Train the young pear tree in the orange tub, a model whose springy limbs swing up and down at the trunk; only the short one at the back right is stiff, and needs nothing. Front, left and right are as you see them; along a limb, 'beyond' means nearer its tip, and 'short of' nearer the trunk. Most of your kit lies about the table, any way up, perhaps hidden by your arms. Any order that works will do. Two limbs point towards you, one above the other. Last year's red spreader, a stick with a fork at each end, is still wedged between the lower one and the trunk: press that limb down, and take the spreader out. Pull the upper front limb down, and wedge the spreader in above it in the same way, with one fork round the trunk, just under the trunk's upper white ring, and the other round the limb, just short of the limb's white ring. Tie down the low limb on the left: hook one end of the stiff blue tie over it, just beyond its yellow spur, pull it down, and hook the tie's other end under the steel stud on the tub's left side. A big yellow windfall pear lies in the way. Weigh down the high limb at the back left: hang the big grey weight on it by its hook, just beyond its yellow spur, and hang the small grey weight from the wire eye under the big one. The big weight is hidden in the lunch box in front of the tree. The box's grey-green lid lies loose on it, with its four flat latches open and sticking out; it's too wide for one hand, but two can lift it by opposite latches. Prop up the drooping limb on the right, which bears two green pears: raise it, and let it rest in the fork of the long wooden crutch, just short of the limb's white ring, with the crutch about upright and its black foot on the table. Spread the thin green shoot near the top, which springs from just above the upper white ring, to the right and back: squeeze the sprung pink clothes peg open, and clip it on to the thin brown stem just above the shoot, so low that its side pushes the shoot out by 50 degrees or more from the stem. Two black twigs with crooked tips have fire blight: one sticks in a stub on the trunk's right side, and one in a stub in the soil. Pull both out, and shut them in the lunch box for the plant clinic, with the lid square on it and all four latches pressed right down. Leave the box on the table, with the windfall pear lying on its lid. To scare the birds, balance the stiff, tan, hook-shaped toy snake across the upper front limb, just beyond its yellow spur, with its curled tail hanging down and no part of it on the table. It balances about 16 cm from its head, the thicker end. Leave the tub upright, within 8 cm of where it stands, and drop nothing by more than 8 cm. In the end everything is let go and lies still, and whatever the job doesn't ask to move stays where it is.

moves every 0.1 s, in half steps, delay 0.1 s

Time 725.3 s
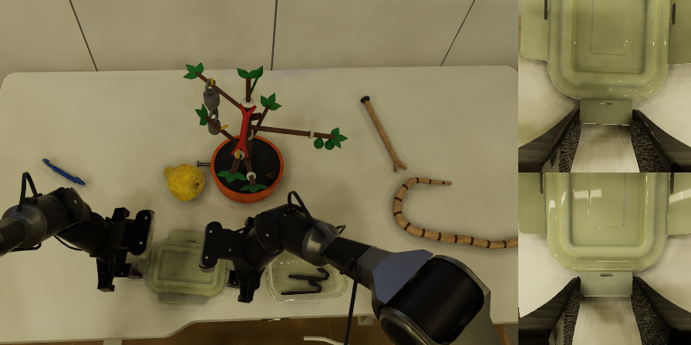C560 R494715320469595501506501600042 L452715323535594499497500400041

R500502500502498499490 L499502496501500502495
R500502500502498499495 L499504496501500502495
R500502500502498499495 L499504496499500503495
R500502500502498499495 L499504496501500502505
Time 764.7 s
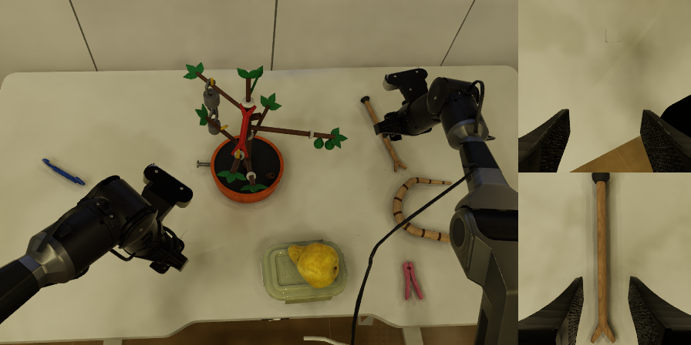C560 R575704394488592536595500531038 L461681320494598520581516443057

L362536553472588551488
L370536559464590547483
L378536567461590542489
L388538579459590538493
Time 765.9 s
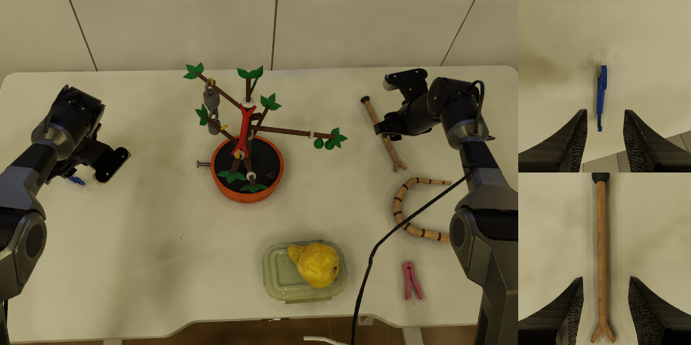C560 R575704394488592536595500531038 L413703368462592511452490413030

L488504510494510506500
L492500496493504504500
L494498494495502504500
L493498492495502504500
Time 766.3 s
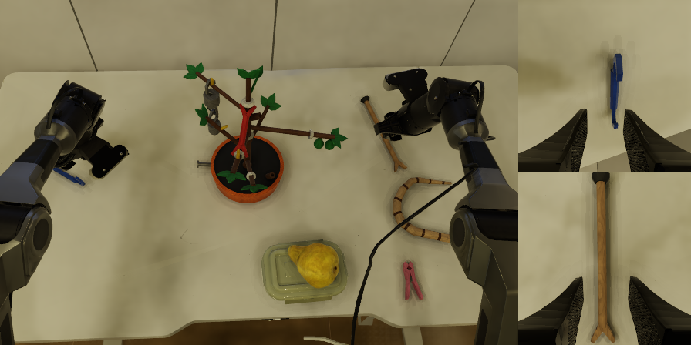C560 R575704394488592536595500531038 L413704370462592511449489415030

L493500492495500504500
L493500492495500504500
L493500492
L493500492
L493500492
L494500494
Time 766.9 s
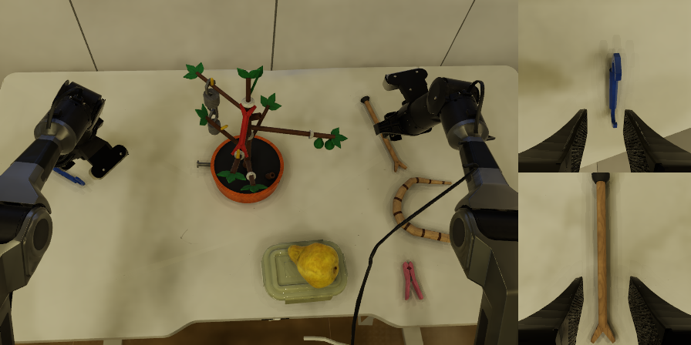C560 R575704394488592536595500531038 L413703370461592510449488415030

L497500497
hold
hold
hold
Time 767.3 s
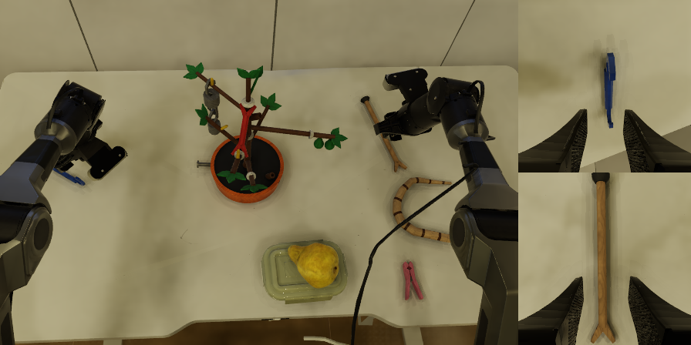C560 R575704394488592536595500531038 L412704369460591509449486415030

L496510501
L492524500502498499500
L485544498502494499492
L478560496502492499492
L479560500504494499495
L482552502
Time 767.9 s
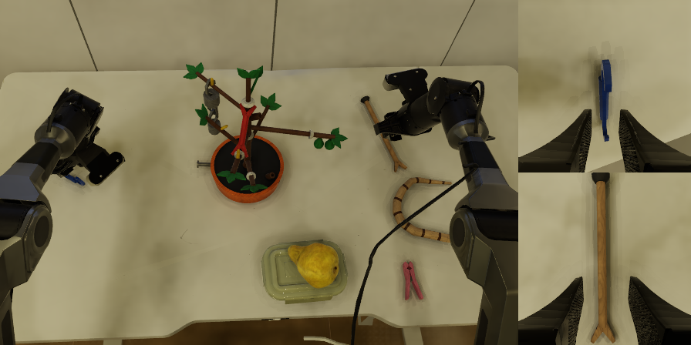C560 R575704394488592536595500531038 L409711368459591507452485414023

L487536506
L493526504
L497516503
L498516501
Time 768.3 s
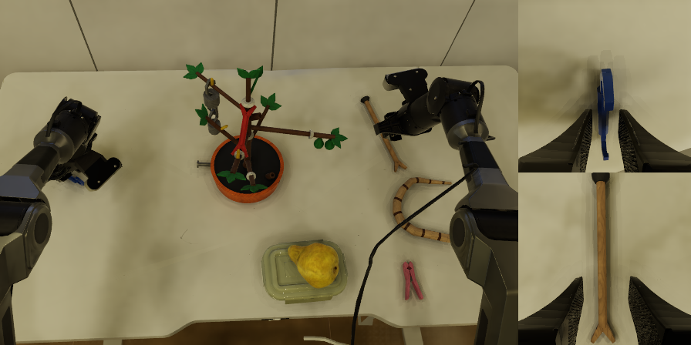C560 R575704394488592536595500531038 L407714369459591509452487413022

L499514498
L499512498497500499500
L499512498497500499478
L499512498497500499478
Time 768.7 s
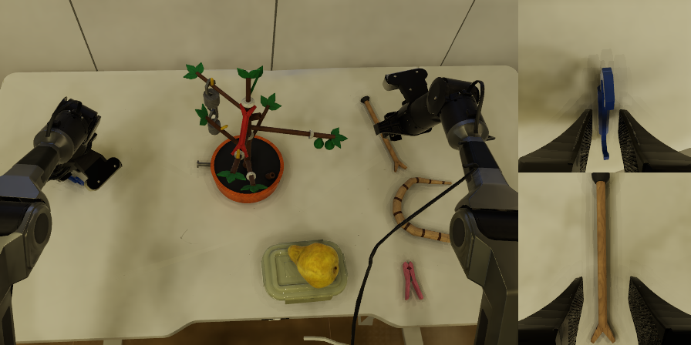C560 R575704394488592536595500531038 L407714369459591509452487413015

L499510498499500498491
L499510498499498498493
L499510498499498498493
L501510497499498498493
L504484499
L506458498503498495493
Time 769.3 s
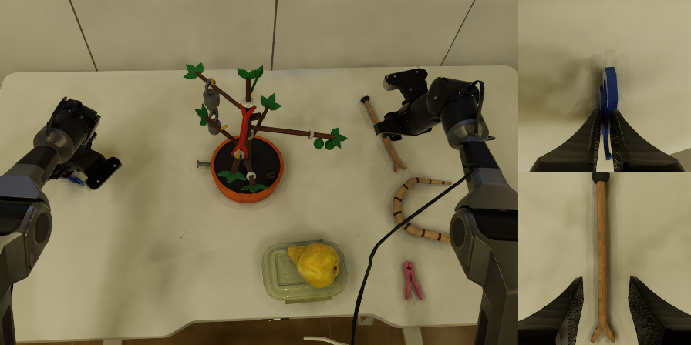C560 R575704394488592536595500531038 L407714370459591509452486414008

L506442498
L506430498
L504454501501498497493
L501482497500500500493
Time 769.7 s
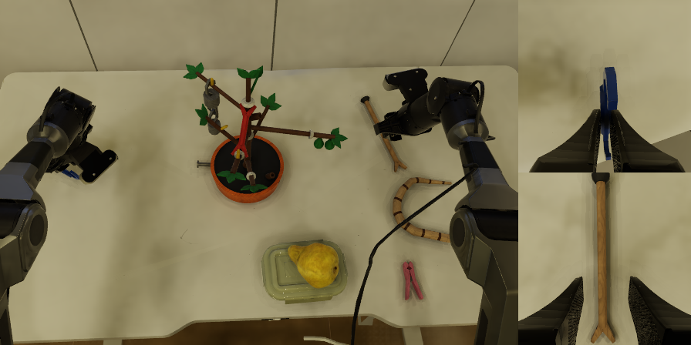C560 R575704394488592536595500531038 L406706370459591509452487413008

hold
L503502497
L503502497
L503502497
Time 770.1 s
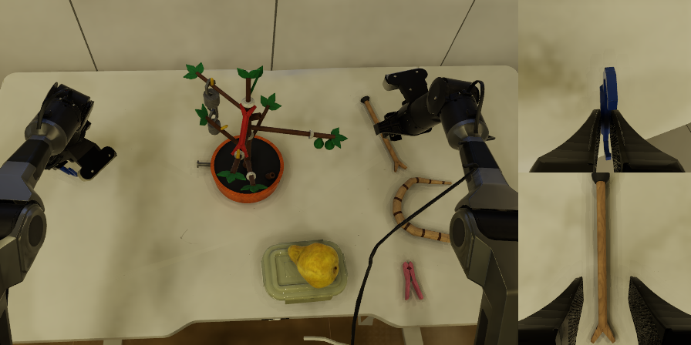C560 R575704394488592536595500531038 L406705369459591508452486413008

L504500499
L503498501
L503498503
L505498503
L503498503
L503498503
L503496503
L505498503
L503498503
L503496503
L503496503
L503498503
L503498503
L503496503
L503498503
L503498503
L503498503
L505496503
L503498503
L503498503
L503496503
L503498503
L523488506513496494493
L543478510526492490493
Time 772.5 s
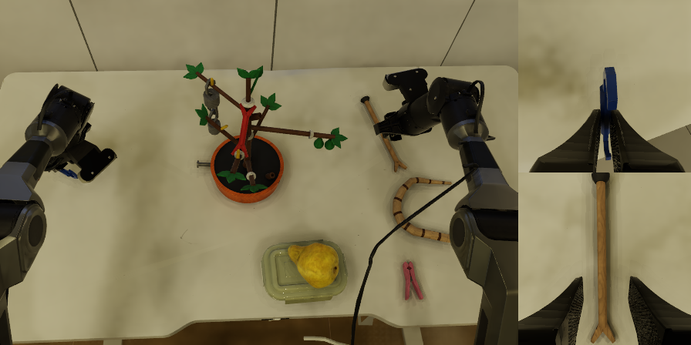C560 R575704394488592536595500531038 L406706368459591508452486413008

L577466512550480478493
L606458517567472467493
L624454520573466452493
L627450524575464443493
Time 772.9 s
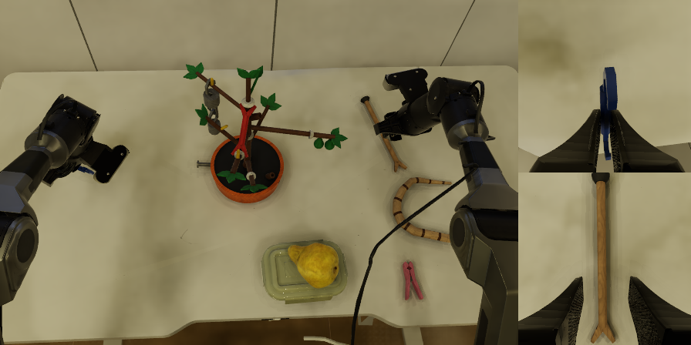C560 R575704394488592536595500531038 L419701369469590529464518408008

L625450524568462435493
L626448522563462428493
L624448520557464421493
L621446519552466417493
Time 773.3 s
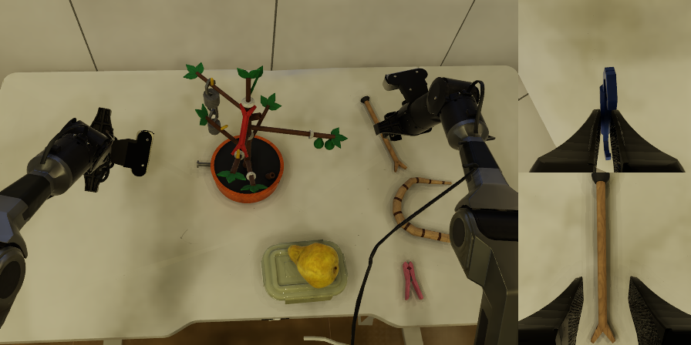C560 R575704394488592536595500531038 L438694372490583556497556417008

L616444516544468411493
L614442515538470407493
L608444517531474404493
L604444518527478404493
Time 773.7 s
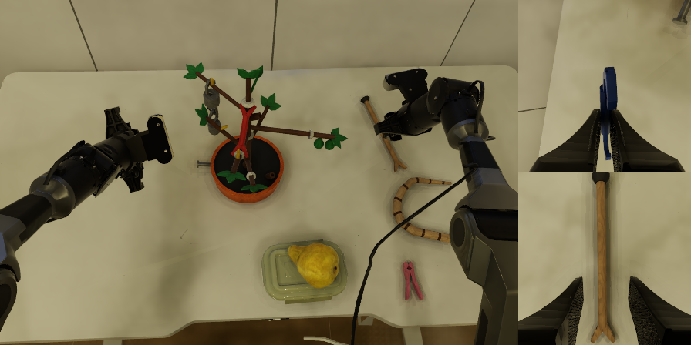C560 R575704394488592536595500531038 L454687374514568572539563433008

L598448520518482404493
L596452518513484402493
L578462514507490420493
L559474509505496442493
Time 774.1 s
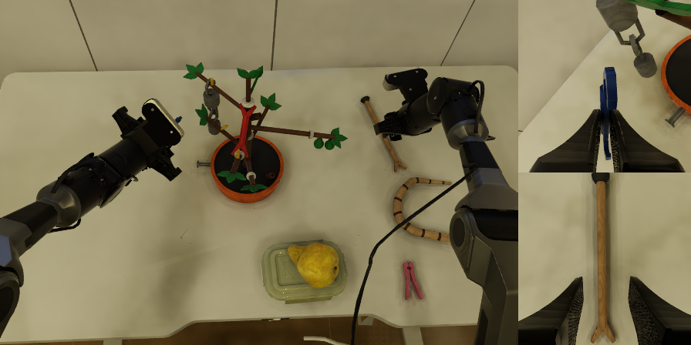C560 R575704394488592536595500531038 L468680377534549580572541444008

L535484506502498466493
L520490504502498479493
L513494502500498487493
L511496501500500492493
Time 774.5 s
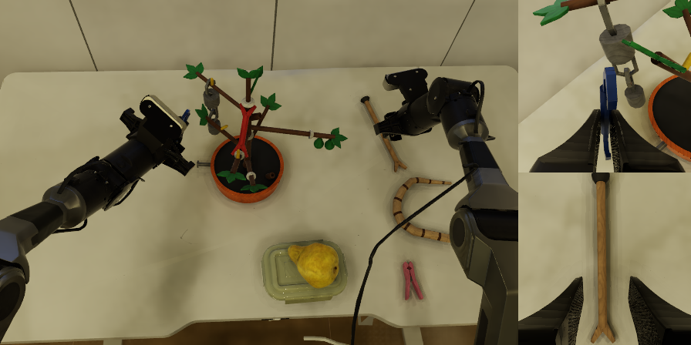C560 R575704394488592536595500531038 L470678378538544581577533446008

L511496501500500494493
L511496501500500494493
L511496501
L511496501
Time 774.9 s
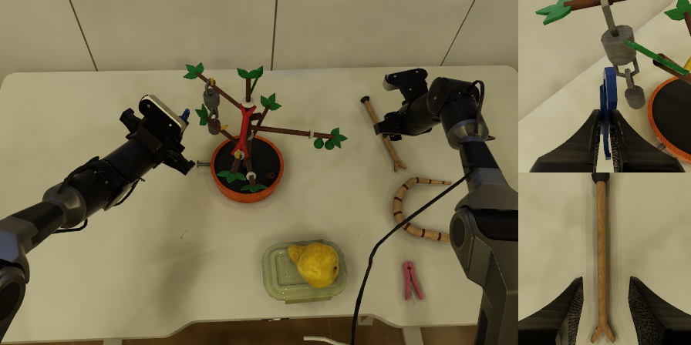C560 R575704394488592536595500531038 L471678378538544581578531446008

L511496501
L511496501
L511496501
L511496501
L511496501
L511496501
L509496501
L509496501
L507496502
L507496502
L507496502
L507496502
L507496502
L507496502
L507496502
L507496502
L507496502
L505496503
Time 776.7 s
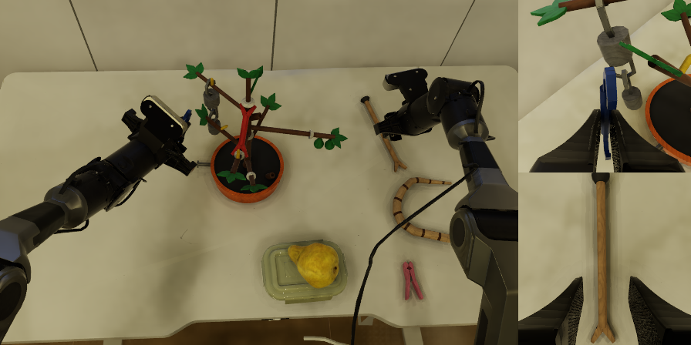C560 R575704394488592536595500531038 L471679377539544581578531445008

L503496501
L501496502
L501496502
L503482503504500501493
L503468503507500502493
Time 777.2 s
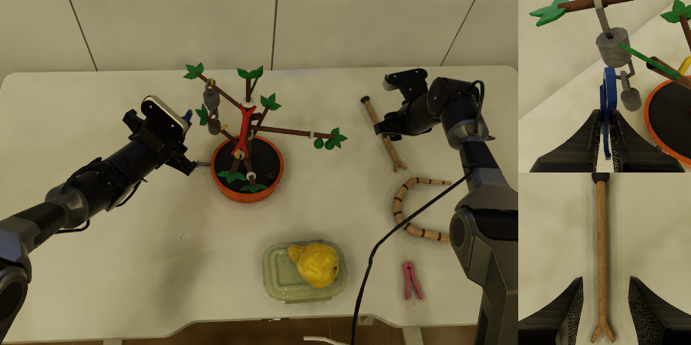C560 R575704394488592536595500531038 L472679377539544581578530446008

L511462501506500505493
L516458497504500507493
L521460493504498507493
L520464492502498508493
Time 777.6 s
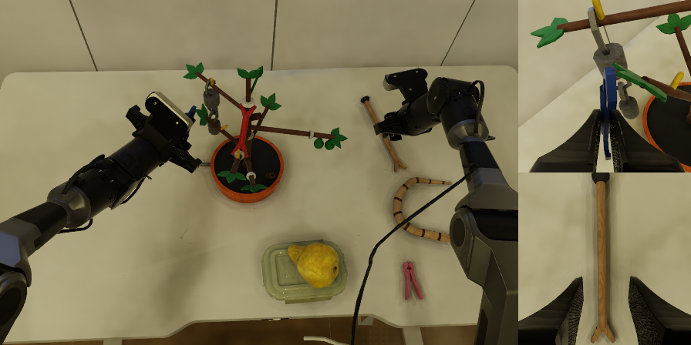C560 R575704394488592536595500531038 L474675377539543581578532446008

L515472495502498508493
L510478497
L507484496
L508484498
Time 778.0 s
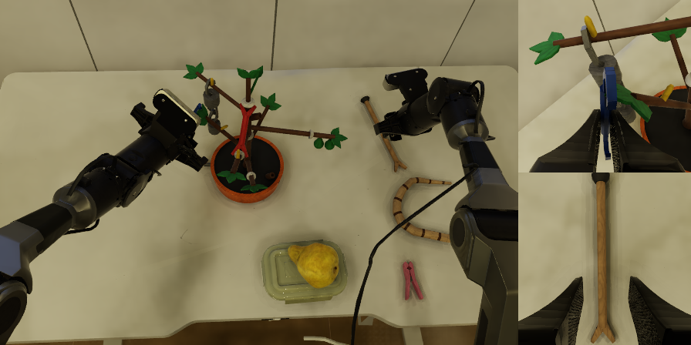C560 R575704394488592536595500531038 L476673377536544582578535447008

L508484498
L508484498
L508484498
L508484498
L508484498
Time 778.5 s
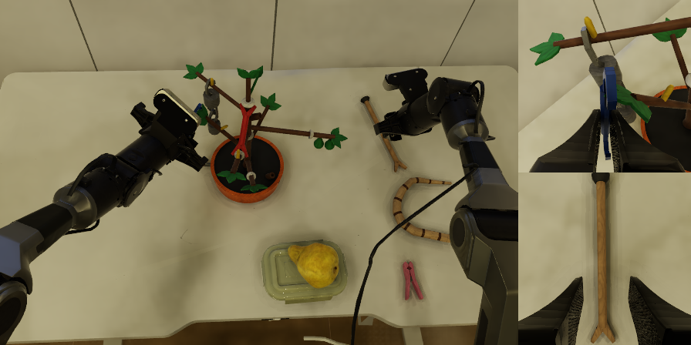C560 R575704394488592536595500531038 L476673377536544582578535447008

L508486498
L506492498
L504496499
hold
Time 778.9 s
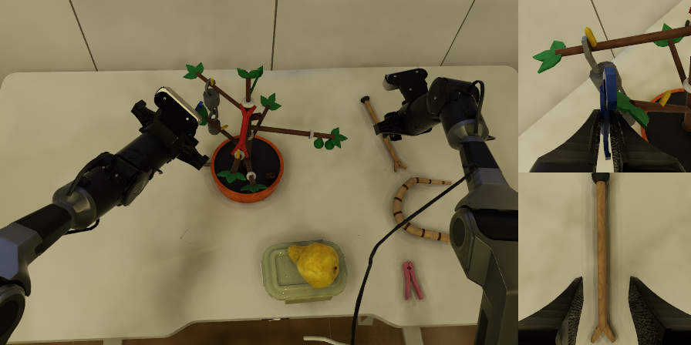C560 R575704394488592536595500531039 L476671376536544582577535447008

hold
L506498498
L510498499503502501493
L516508497500504500493
L521516493
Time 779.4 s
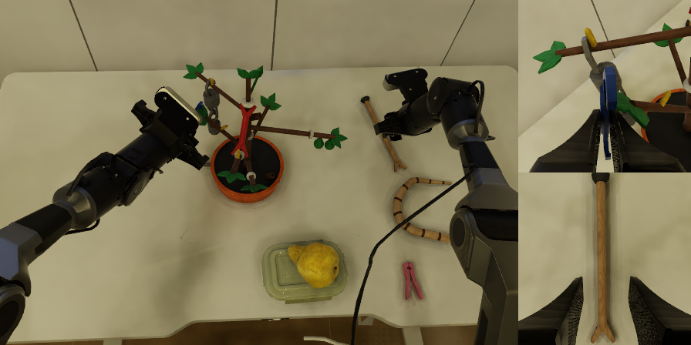C560 R575704394488592536595500531039 L476671376536544582577536447008

L527524494
L532530494
L534538494
L537546491497506503492
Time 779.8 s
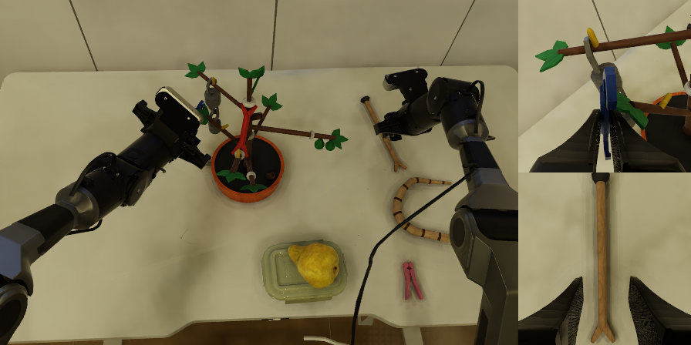C560 R575704394488592536595500531039 L477671377536542583579535449008

L534556487495506506493
L531564486494508508492
L525574486492508509493
L518584484490508509492
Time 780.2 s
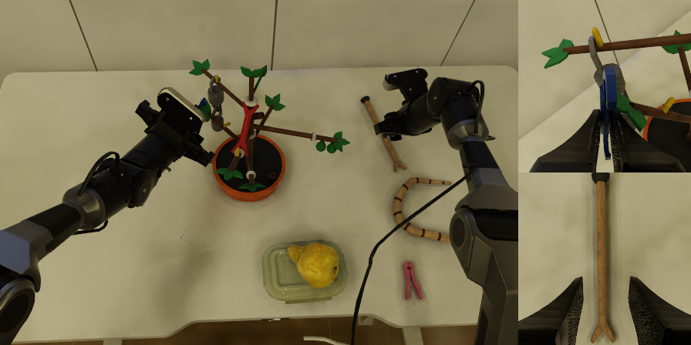C560 R575704394488592536595500531039 L478671379535537586581534452008

L513594481489506505492
L508602479487502500492
L512608477491496490492
L515608474494492481492
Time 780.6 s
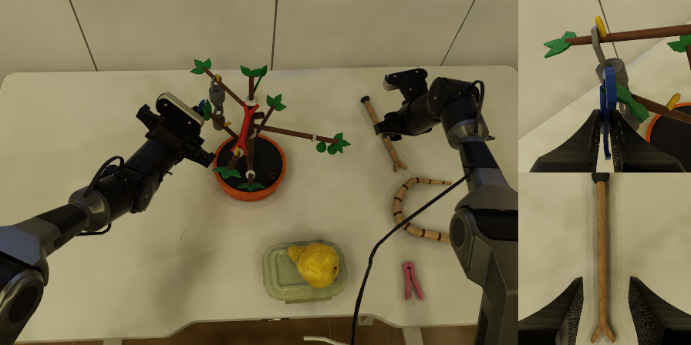C560 R575704394488592536595500531039 L478675380536532588583532455008

L511604476496486474492
L507612475493482471493
L506624473489482472493
L506630471484484476493
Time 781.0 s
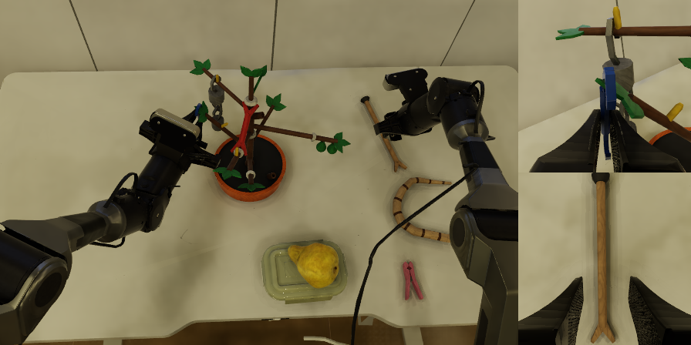C560 R575704394488592536595500531039 L477678381529513595594514469008

L509626470479492488493
L516628470476494491493
L522624470477498493493
L527622471477500493493
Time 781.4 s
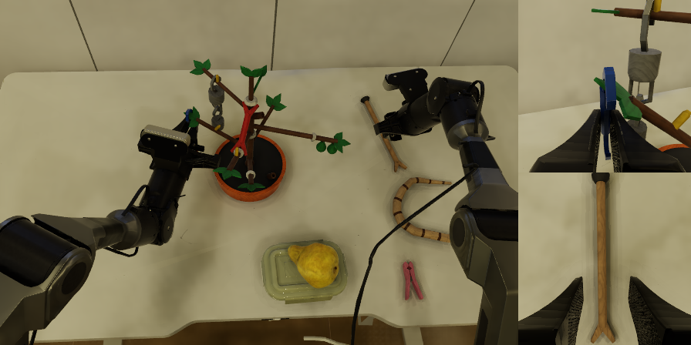C560 R575704394488592536595500531039 L474682382520507598598500480008

L535612470478504496493
L541604469479508500493
L547596469482508502493
L549586470482512503493
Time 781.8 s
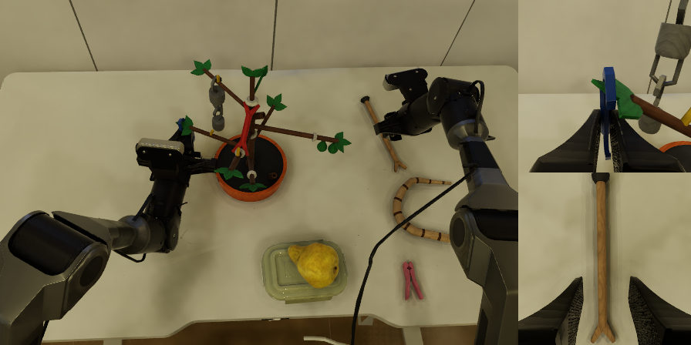C560 R575704394488592536595500531039 L471690382512507599599489489008

L551578468481514508493
L551570468483518512493
L551564468483520514493
L549560470483520514493
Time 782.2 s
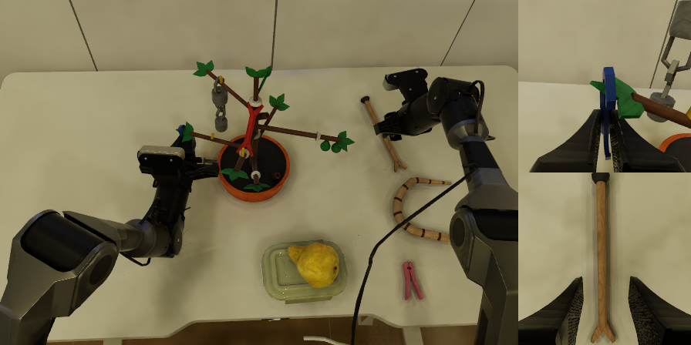C560 R575704394488592536595500531039 L471693381511508599599487490008

L549560470483518514493
L549560470483518514493
L549558470483520514493
L549558470485518513493
L547558471485518513493
L547556471485518513493
L547558471483518514493
L547558471483518514493
L542546472484520517493
L537534476486522521493
L526522477487526525493
L517510480488528529493
L511502482489528531493
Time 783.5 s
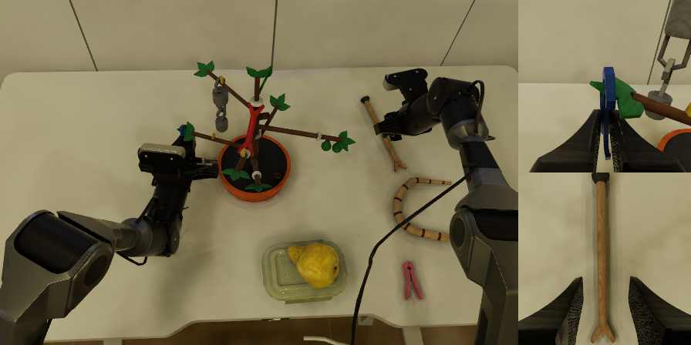C560 R575704394488592536595500531039 L472692381515511598599491486008

L506496486489526531493
L507486487489526533493
L508476491490526535493
L510474491491526538493
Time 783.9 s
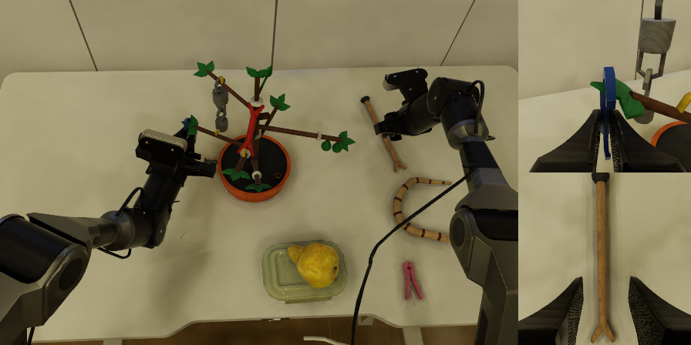C560 R575704394488592536595500531039 L474685380528517595596506471008

L510472493491526538493
L515470493491526538492
L517470493491526538493
L515470495490524536493
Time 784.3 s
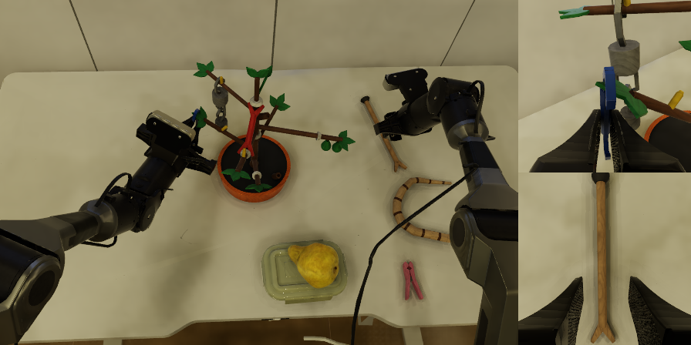C560 R575704394488592536595500531039 L477679380536525590589520458008

L515470495492522534492
L505474496493514523493
L496476495493508513492
L489466497497504505492
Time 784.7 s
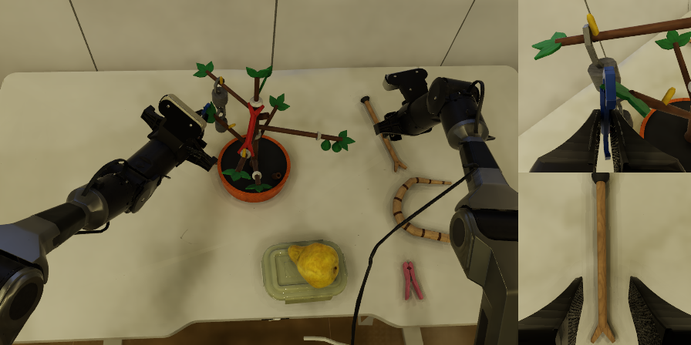C560 R575704394488592536595500531039 L480675379541536584579531447008

L480454498
L480454502
L482460503
L480486504
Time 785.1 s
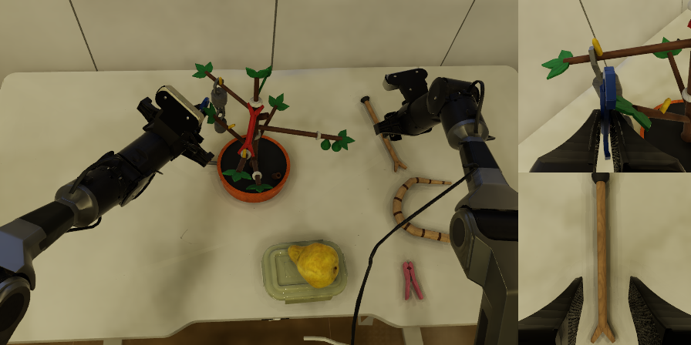C560 R575704394488592536595500531039 L480669378543536582577532445008

L480500504
L483502505
L483504505
L483504505
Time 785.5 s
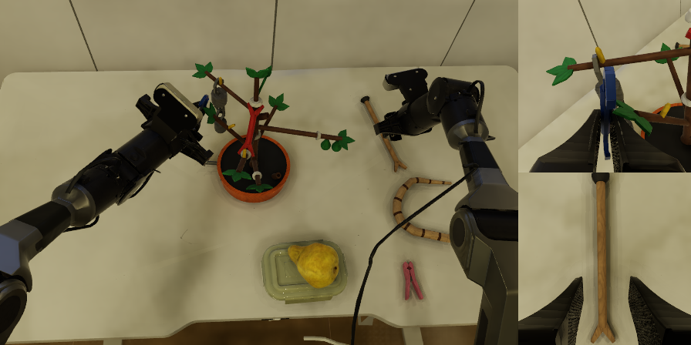C560 R575704394488592536595500531039 L480668378544536582577532445008

L483504505
L483504505
L483502505
L487502504
L490502503
L490502503
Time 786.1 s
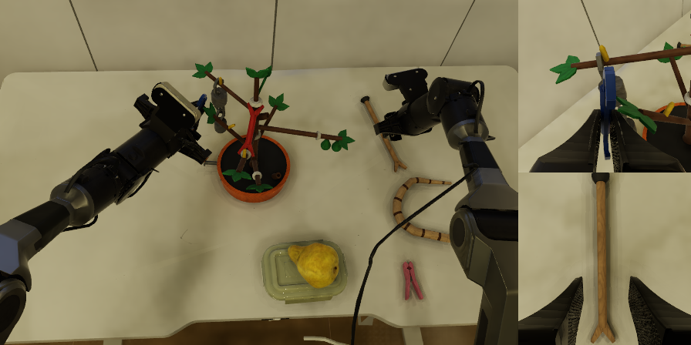C560 R575704394488592536595500531039 L479668378544536583577532445008

L490502503
L490502503
L490502503
L490502503
L494502502
hold
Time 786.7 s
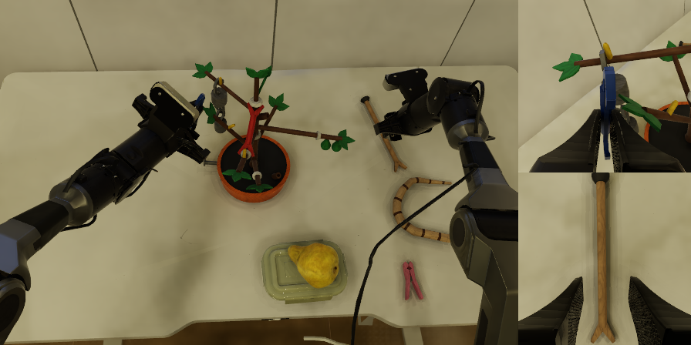C560 R575704394488592536595500531039 L478668378543536583578532446008

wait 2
R497488484497510509500 L493492498493494490493
R496478468493520519500 L489482497488486481493
R491464438485542538500 L474472491475470462493
R485454417479558555500 L462466487465458448493
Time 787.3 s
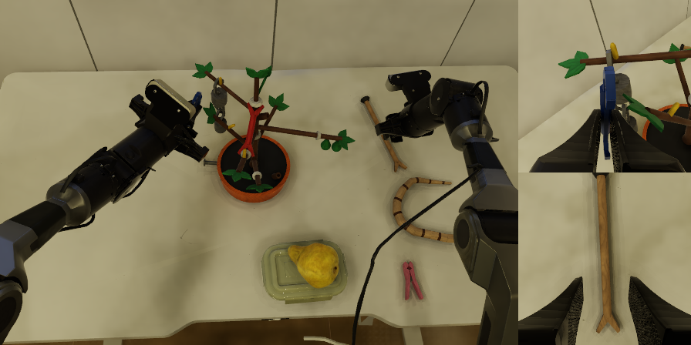C560 R574701390485593534597508522039 L476666378540538583583523450008

R474448410476570564500 L466478483466460450493
R466444412475574567500 L476494482470468459493
R453440416473576569500 L484500488478476469493
R443438419471574570500 L484500490482480474493
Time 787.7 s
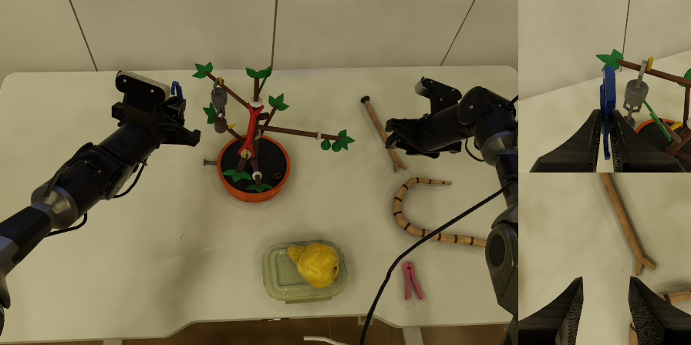C560 R570691374467589532589540480039 L470662376532543585594495467008

R427436420469572570496 L490502486482482476493
R414434420466568573500 L493500483480484475493
R402432415462564574495 L494500481478482471493
R394432414459562576500 L495500476475480466493
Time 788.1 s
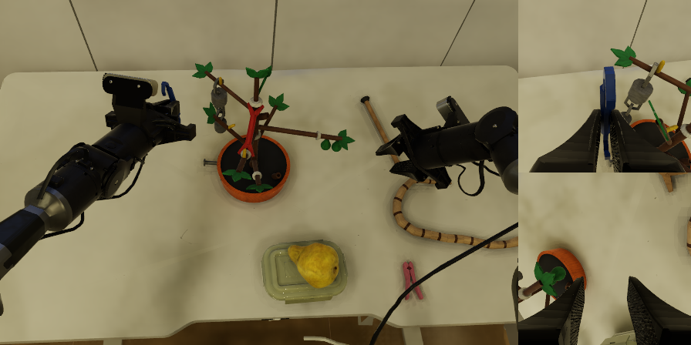C560 R561682362450580533559559445036 L468662374530547583595482476008

R384432408455552572500 L501504470472478463493
R377434406454544569500 L504508465469478459493
R374436403454534562500 L510514451459470448493
R372440399456526560500 L512518438449466438493
